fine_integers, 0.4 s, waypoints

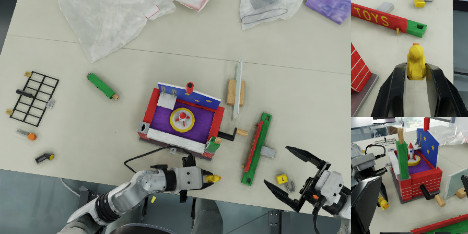R 233 -220 193, 44 89 -13, 90 -44 -1, 82. L 191 -93 45, 22 -87 -44, -97 -24 0, 17. Camera 141 -16 837, 24 4 -97, 17 -98 0
23257,-22035,19263,-16553,-10228,-14430,8169,19143,-9326,4534,17545,-13661,10881,1734

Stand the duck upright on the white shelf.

23263,-22042,19256,-16534,-10238,-14422,8246,19455,-4627,10482,19037,-11721,12575,0
